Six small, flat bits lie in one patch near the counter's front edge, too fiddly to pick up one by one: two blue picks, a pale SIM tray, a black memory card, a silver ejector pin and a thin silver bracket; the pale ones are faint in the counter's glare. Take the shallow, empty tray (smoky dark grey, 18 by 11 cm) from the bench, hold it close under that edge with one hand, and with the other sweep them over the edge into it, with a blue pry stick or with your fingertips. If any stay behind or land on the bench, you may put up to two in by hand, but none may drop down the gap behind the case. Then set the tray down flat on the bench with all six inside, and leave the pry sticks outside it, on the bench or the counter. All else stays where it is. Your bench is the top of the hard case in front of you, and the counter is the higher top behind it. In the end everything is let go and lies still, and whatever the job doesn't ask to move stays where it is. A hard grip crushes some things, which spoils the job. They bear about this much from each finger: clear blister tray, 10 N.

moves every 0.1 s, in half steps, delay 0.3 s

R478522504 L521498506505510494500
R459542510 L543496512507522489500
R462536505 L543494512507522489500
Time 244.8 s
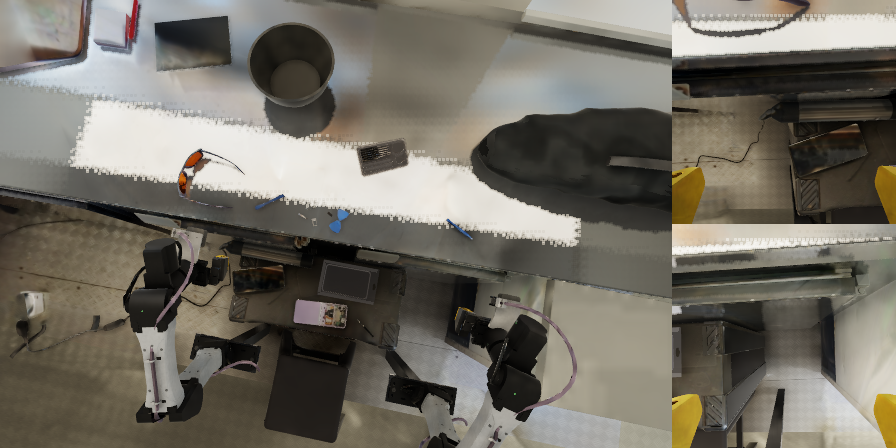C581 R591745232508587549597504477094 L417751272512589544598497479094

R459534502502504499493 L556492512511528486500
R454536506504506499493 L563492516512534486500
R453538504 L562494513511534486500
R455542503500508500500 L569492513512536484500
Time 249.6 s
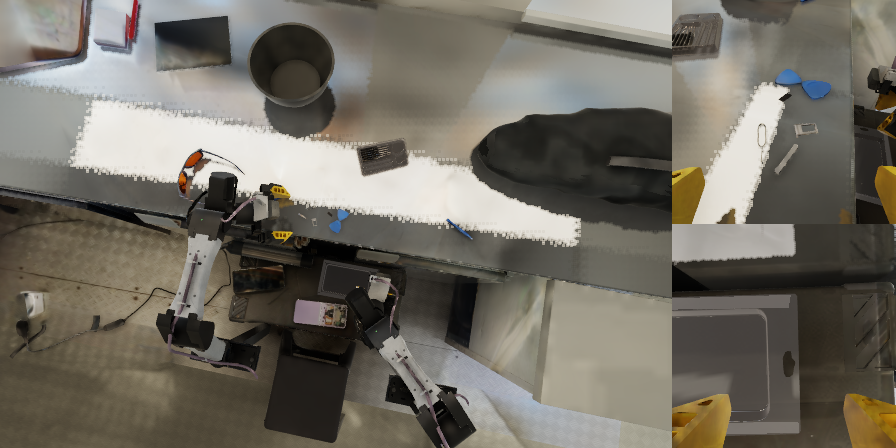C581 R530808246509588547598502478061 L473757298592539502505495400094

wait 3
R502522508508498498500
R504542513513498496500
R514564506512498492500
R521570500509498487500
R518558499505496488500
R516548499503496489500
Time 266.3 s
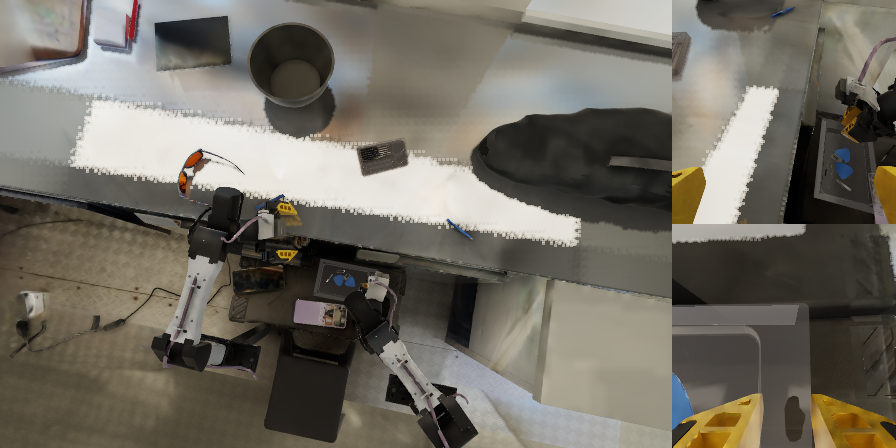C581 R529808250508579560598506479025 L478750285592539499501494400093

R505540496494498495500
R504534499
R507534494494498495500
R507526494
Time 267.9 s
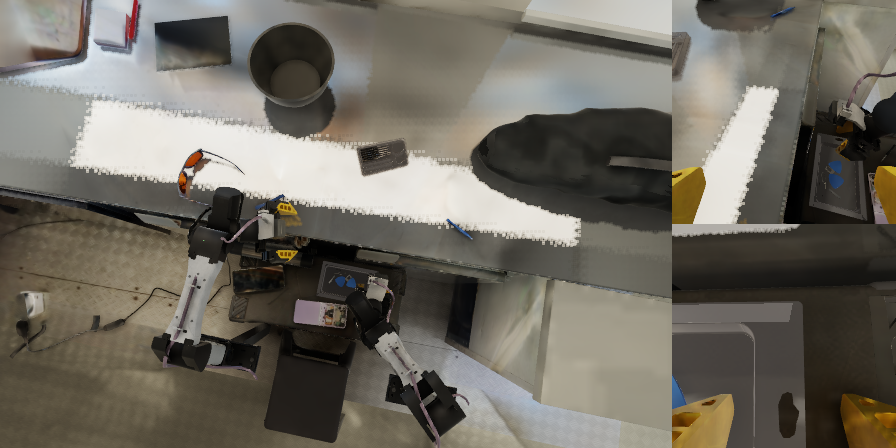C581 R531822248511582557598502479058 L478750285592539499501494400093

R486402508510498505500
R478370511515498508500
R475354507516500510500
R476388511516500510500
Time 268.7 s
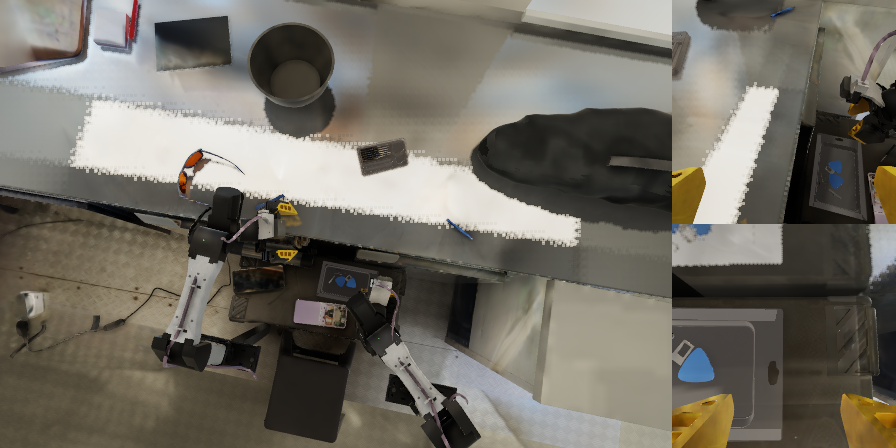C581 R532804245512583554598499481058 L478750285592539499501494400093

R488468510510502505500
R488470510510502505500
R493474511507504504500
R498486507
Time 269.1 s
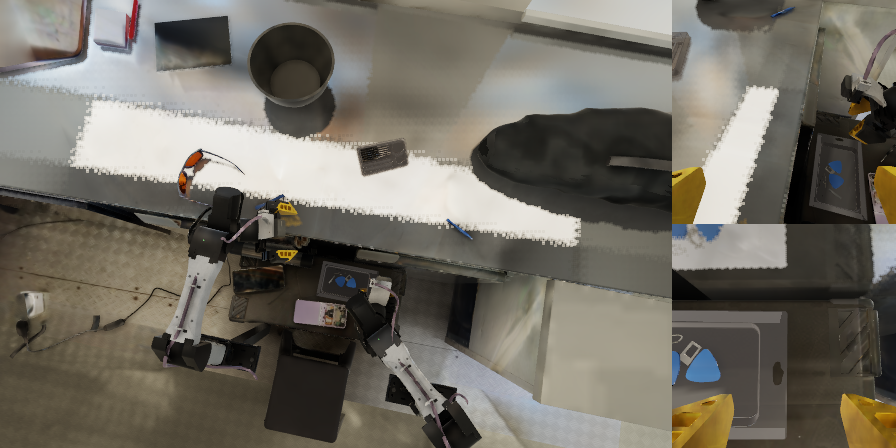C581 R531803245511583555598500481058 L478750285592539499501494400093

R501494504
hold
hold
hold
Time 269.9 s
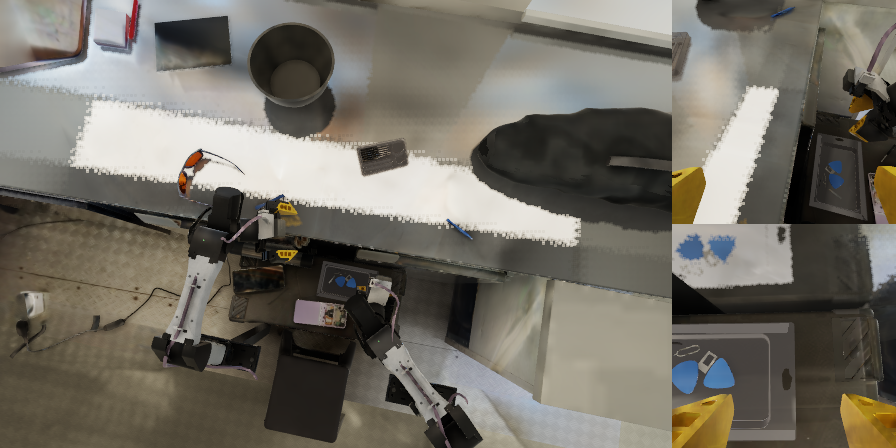C581 R530800246511581557598502479058 L478750285592539499501494400093

hold
hold
hold
hold
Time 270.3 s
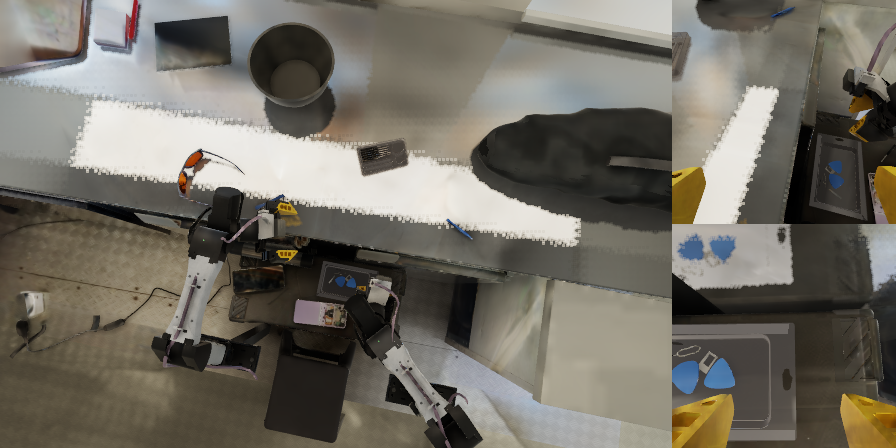C581 R530800246510581557598502479058 L478750285592539499501494400093

hold
hold
hold
hold
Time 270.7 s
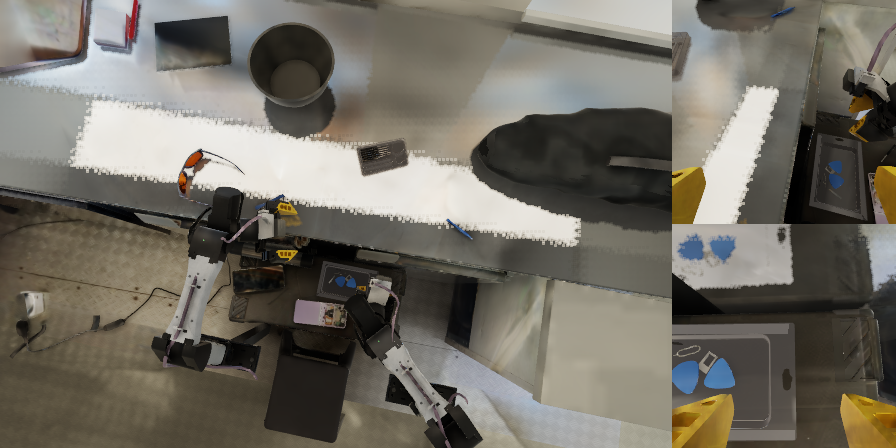C581 R530800246510581557598502479058 L478750285592539499501494400093

done
